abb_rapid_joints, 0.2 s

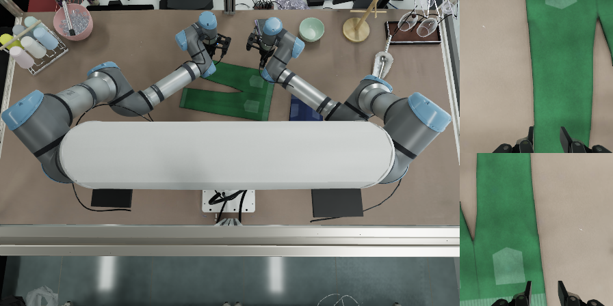R joints 48 -43 70 -82 122 -20, 631 -184 82, 0 3 -100, 95 -31 -1, 42. L joints -46 -153 -50 -103 -120 -307, 670 88 77, 0 1 -100, -95 31 0, 41. Camera -143 -22 1530, 20 1 -98, 0 -100 -1
T_ROB_R: MoveAbsJ [47.9,-43.4,69.9,-82.1,122.5,-19.7], vmax, fine, tool0;
T_ROB_R: g_MoveTo 41.7;
T_ROB_L: MoveAbsJ [-45.9,-153.5,-49.9,-103.4,-120.2,-307.2], vmax, fine, tool0;
T_ROB_L: g_MoveTo 41.3;

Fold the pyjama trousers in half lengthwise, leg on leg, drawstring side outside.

T_ROB_R: MoveAbsJ [46.5,-40.5,67.1,-83.2,120.8,-24.9], vmax, fine, tool0;
T_ROB_R: g_MoveTo 42.2;
T_ROB_L: MoveAbsJ [-48.0,-153.7,-45.0,-108.0,-122.8,-311.4], vmax, fine, tool0;
T_ROB_L: g_MoveTo 41.6;
